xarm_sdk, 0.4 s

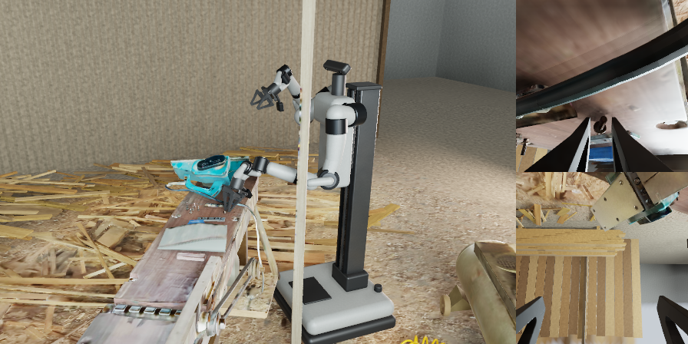R 282 -252 372, 80 0 -60, -1 100 -2, 89. L 522 83 16, 45 26 -85, -53 85 -2, 18. Camera 982 1775 818, -31 -89 -34, -94 33 0
right.set_servo_cartesian([281.8, -251.9, 371.9, -178.5, 52.9, -178.3])
right.set_gripper_position(845)
left.set_servo_cartesian([522.4, 83.4, 15.8, -178.8, 31.3, -147.4])
left.set_gripper_position(167)

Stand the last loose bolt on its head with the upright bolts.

left.set_servo_cartesian([527.7, 88.6, 14.4, -178.8, 31.3, -147.4])
left.set_gripper_position(74)
